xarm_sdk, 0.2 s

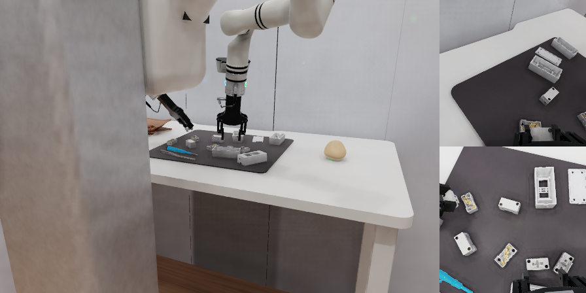R 347 -29 60, 21 14 -97, 38 -92 -5, 45. L 413 159 62, 36 -53 -77, -64 -74 20, 35. Camera -517 -386 295, 87 40 -28, 41 -91 0
right.set_servo_cartesian([347.2, -29.5, 59.5, -177.0, -14.1, 21.9])
right.set_gripper_position(619)
left.set_servo_cartesian([413.5, 159.4, 62.0, 165.3, -37.2, -32.1])
left.set_gripper_position(485)

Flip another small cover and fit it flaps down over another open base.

right.set_servo_cartesian([348.0, -23.3, 59.3, -180.1, -9.8, 22.1])
right.set_gripper_position(626)
left.set_servo_cartesian([411.2, 160.8, 56.5, 175.7, -38.8, -40.4])
left.set_gripper_position(395)
